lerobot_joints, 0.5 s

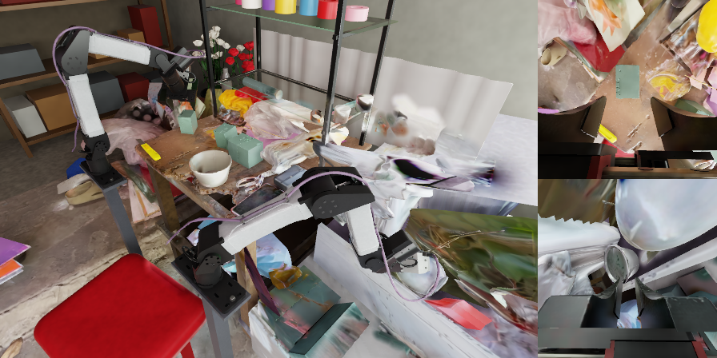R joints -37 152 82 24 -31 34, 476 -537 99, 79 6 -61, -51 -50 -70, 24. L joints -4 93 70 -38 -25 -36, 376 339 357, 47 38 -79, 63 -78 -1, 87. Camera -214 -718 881, 57 55 -61, 70 -72 0
{"right_j1.pos": -37.2, "right_j2.pos": 151.7, "right_j3.pos": 81.7, "right_j4.pos": 24.4, "right_j5.pos": -31.2, "right_j6.pos": 34.2, "right_grip.pos": 28, "left_j1.pos": -3.6, "left_j2.pos": 92.9, "left_j3.pos": 69.9, "left_j4.pos": -37.5, "left_j5.pos": -24.6, "left_j6.pos": -35.6, "left_grip.pos": 100}

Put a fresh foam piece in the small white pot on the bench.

{"right_j1.pos": -33.4, "right_j2.pos": 158.3, "right_j3.pos": 88.1, "right_j4.pos": 25.7, "right_j5.pos": -29.0, "right_j6.pos": 36.8, "right_grip.pos": 23, "left_j1.pos": -1.2, "left_j2.pos": 98.9, "left_j3.pos": 67.0, "left_j4.pos": -28.1, "left_j5.pos": -23.9, "left_j6.pos": -34.2, "left_grip.pos": 100}
